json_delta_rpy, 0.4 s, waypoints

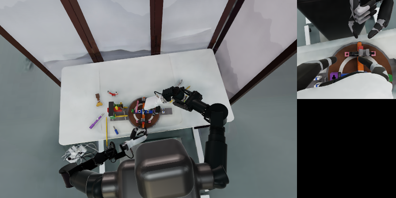R 355 3 149, -51 6 -86, 13 99 -1, 37, tips -32 127 185, -37 178 193, -34 130 137, -57 133 135, -75 133 133. L 301 56 83, 92 -15 -36, -27 -90 -33, 26, tips 47 129 181, 54 171 190, 48 129 136, 70 130 131, 89 132 128. Camera 40 19 1244, 36 -2 -93, -8 -100 -2

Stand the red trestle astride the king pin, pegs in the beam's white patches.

{"right": {"position": {"x": 0.0, "y": 0.0, "z": -0.1}, "grip": 0.44, "thumb": {"thumb_x": 0.1, "thumb_y": 0.2, "thumb_z": -0.1}, "index": {"index_x": 0.0, "index_y": -0.3, "index_z": 0.0}}, "left": {"position": {"x": 4.8, "y": 6.5, "z": 26.1}, "rotation": {"roll": 9.6, "pitch": -11.7, "yaw": -9.8}, "grip": 0.34, "thumb": {"thumb_x": -0.2, "thumb_y": 0.5, "thumb_z": -0.2}, "index": {"index_x": -0.2, "index_y": -0.8, "index_z": -0.2}, "ring": {"ring_x": -0.1, "ring_y": 0.0, "ring_z": -0.2}}}
